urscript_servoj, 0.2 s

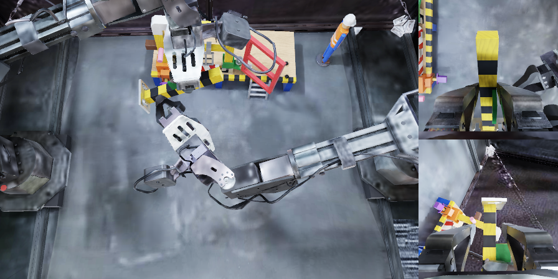R joints 11 23 -4 -80 62 1, 74 97 238, 77 56 -31, 11 35 93, 36. L joints 21 14 -21 -11 94 14, 114 52 255, -15 -9 -98, -98 -7 16, 19. Camera -177 20 787, 31 -1 -95, -3 -100 0
servoj([0.1983, 0.4064, -0.0683, -1.3967, 1.0859, 0.0217]) # right
rq_move(108) # right
servoj([0.3627, 0.2490, -0.3657, -0.1834, 1.6384, 0.2455]) # left
rq_move(175) # left

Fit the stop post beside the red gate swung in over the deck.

servoj([0.1816, 0.4227, -0.0861, -1.3978, 1.0769, 0.0165]) # right
rq_move(106) # right
rq_move(255) # left
